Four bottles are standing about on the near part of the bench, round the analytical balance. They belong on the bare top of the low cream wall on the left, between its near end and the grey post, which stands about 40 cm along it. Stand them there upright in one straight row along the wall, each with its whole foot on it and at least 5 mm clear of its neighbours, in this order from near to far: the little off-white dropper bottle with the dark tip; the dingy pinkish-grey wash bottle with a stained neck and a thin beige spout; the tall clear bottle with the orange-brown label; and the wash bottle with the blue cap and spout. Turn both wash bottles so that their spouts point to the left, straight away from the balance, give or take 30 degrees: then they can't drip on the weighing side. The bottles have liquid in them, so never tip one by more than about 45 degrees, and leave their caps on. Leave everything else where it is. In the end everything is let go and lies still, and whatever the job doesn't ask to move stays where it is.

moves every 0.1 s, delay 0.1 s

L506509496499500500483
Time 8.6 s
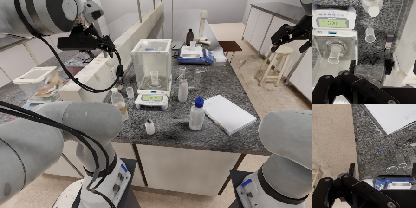C540 R618557382506587548402497518088e578513236 L439559407506589546401499513088e432514258

L513517491497500500483
L525532483494500500486
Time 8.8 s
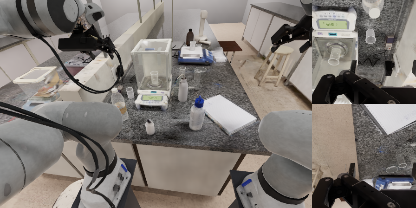C540 R618557382506587548402497518088e578513236 L440562406505589544401499513080e432514257

L531540478491500501495
L535547476488500502500
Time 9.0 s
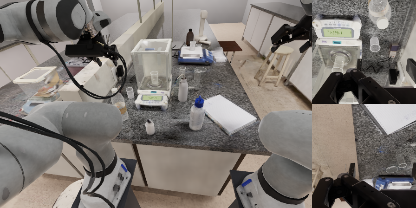C540 R618557382506587548402497518088e578513236 L446569402505592539401500514070e432515257

L536547476486500502500
L537547477484500502500
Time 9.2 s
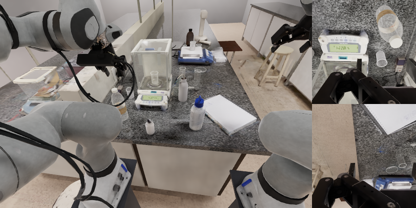C540 R618557382506587548402497518088e578513236 L453580397504595530401499514070e431513258

L537548477484500502500
L536548477484500502500
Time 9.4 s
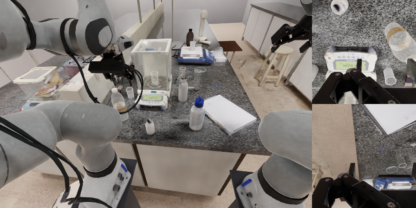C540 R618557382506587548402497518088e578513236 L460590391502598518401500514070e430508264

L536549477484501502500
L536550478485501502500
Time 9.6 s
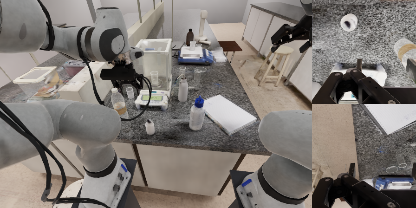C540 R618557382506587548402497518088e578513236 L468601385500600506401500515070e430501273

L535550480486500502500
L529545483490500501500
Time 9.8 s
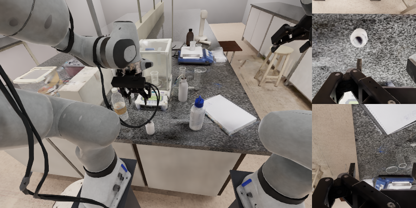C540 R618557382506587548402497518088e578513236 L475612380499600494401499515070e433494285

L524540487492500501500
L514529492495499500500
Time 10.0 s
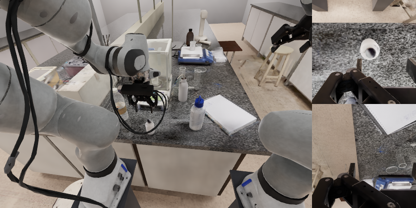C540 R618557382506587548402497518088e578513236 L481623376497599486401500516070e438488299

L509522496497500500500
L503510500
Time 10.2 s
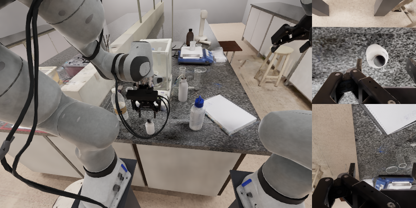C540 R618557382506587548402497518088e578513236 L483627375497599483401500515070e440487305

L502503499
hold
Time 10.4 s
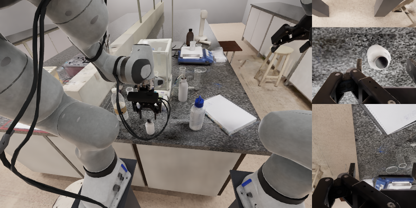C540 R618557382506587548402497518088e578513236 L483629375497598483401500516070e441487307

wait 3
L501510499
L501520499
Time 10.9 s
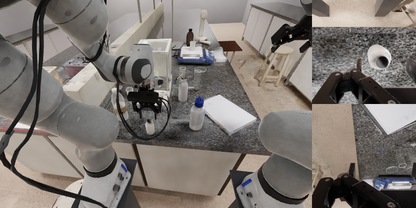C540 R618557382506587548402497518088e578513236 L484629375497598483401500516070e442486308

L501530500
L501532501
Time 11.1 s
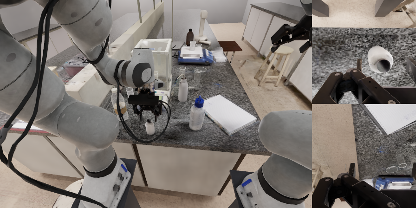C540 R618557382506587548402497518088e578513236 L484634374497598483401500516070e444486313

L501525501
L501518501
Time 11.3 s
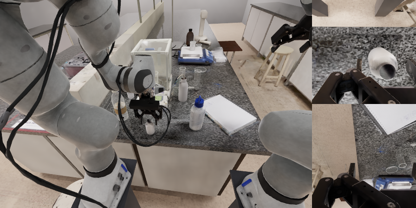C540 R618557382506587548402497518088e578513236 L484640374497598483401500516070e447486320

L501507501
L501502501
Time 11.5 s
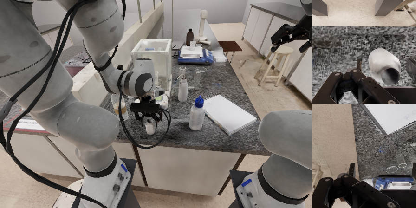C540 R618557382506587548402497518088e578513236 L484644374497598483401500516070e449486324

hold
hold
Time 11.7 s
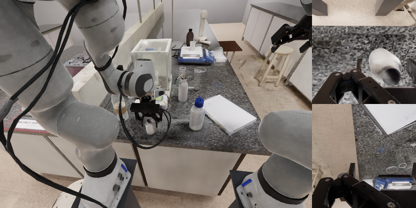C540 R618557382506587548402497518088e578513236 L484644375497598483401500516070e449486325

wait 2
L500500500500500500460
L500500500500500500460
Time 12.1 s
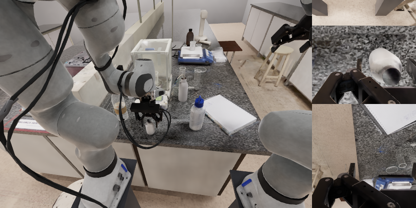C540 R618557382506587548402497518088e578513236 L484644375497599483401500516069e449486325

L500500500500500500460
L500500500500500500460
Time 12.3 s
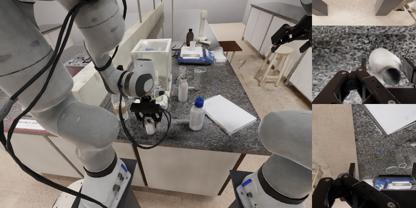C540 R618557382506587548402497518088e578513236 L484644375497599483401500516054e449486325

L500500500500500500460
L500500500500500500460
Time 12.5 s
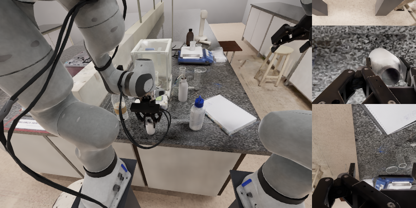C540 R618557382506587548402497518088e578513236 L484644375497599483401500516045e449486325

L500490500500500500460
L499480500500500500460
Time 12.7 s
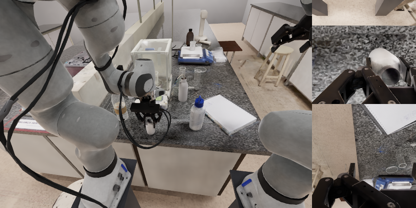C540 R618557382506587548402497518088e578513236 L484643375497599483401500516045e449486323

L492461502
L484451503
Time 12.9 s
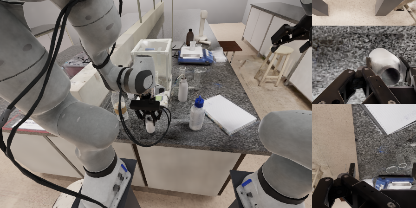C540 R618557382506587548402497518088e578513236 L484638375498599483401500516044e446486317

L470447506
L461450508
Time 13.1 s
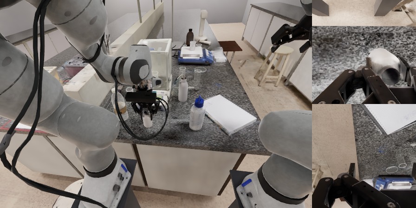C540 R618557382506587548402497518088e578513236 L480627376498599483401500516044e440487304

L453456511
L451458512
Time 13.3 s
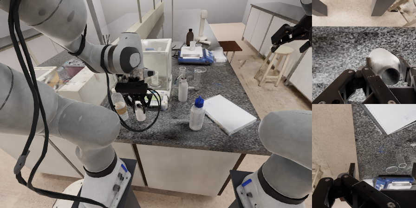C540 R618557382506587548402497518088e578513236 L471617378498599483401500515044e436490293

L449462514
L448463515
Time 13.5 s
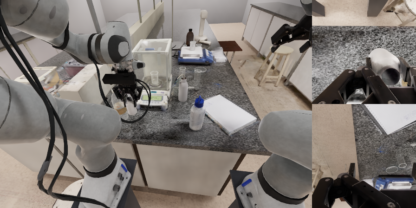C540 R618557382506587548402497518088e578513236 L461608381498599483401500515044e435493286

L447465516
L447465516
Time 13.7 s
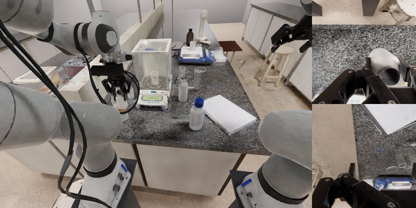C540 R618557382506587548402497518088e578513236 L450600384498599483401500515044e435494283

L447466518
L448467519
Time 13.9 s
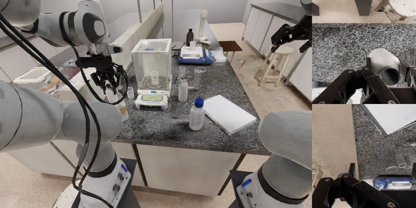C540 R618557382506587548402497518088e578513236 L436591389498599484401500515044e436494283

L447470522
L446470523
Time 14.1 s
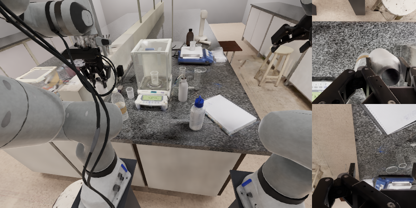C540 R618557382506587548402497518088e578513236 L428586392498599484401500516044e436493286

L445474524
L445477524
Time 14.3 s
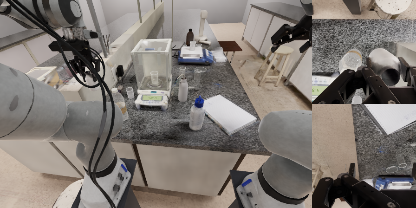C540 R618557382506587548402497518088e578513236 L416580397498599484401500516044e436491291

L444485526
L442490527
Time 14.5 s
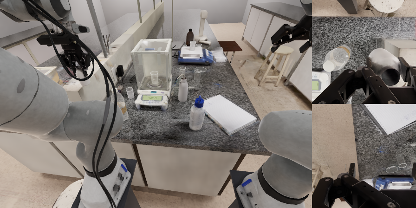C540 R618557382506587548402497518088e578513236 L405575402498599484401500516044e435489299

L448501524
L455509522
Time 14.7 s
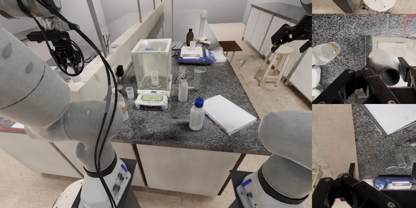C540 R618557382506587548402497518088e578513236 L393574408498599483401500516044e434487307

L472518514
L483522509
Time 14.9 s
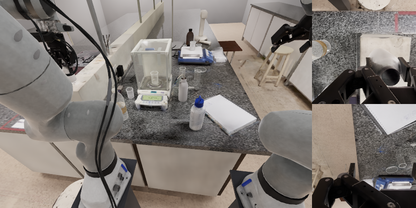C540 R618557382506587548402497518088e578513236 L385577412497598483401500516044e433486315

L494520503
L496515501
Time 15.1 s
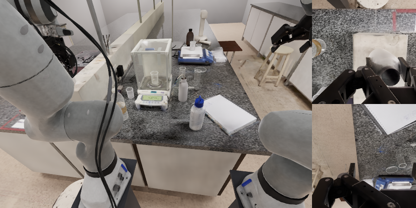C540 R618557382506587548402497518088e578513236 L382582413497598483401500516044e433486318

L499509500
L499506500
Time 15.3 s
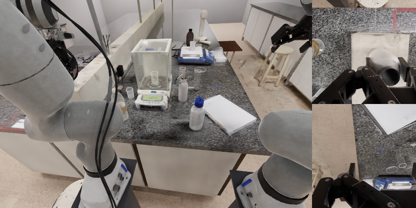C540 R618557382506587548402497518088e578513236 L382584413497598483401500516044e432486319

L499503500
L498501500
